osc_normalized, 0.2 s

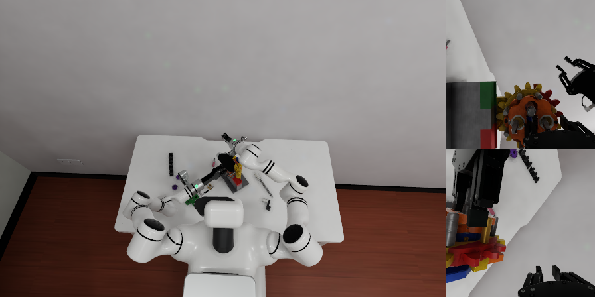R 543 15 262, 65 33 -69, 42 59 69, 23. L 411 13 201, 61 -79 1, 0 1 100, 46. Camera -157 -18 1373, 50 3 -87, 4 -100 -2

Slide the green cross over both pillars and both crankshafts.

[0.000, 0.000, 0.000, 0.000, 0.000, 0.000, 0.25, 0.000, 0.000, 0.000, 0.000, 0.000, 0.000, -0.50]
